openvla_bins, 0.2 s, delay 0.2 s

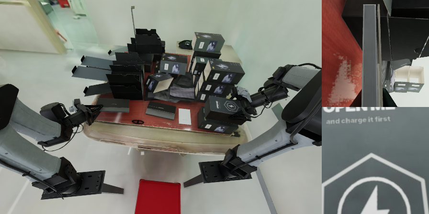R 339 11 564, -60 37 71, 23 -77 60, 95. L -316 3 606, 58 -46 68, 22 -71 -67, 12. Camera 567, 4 -62 -79

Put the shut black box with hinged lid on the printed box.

128 131 131 128 129 128 207 128 131 132 128 129 128 0
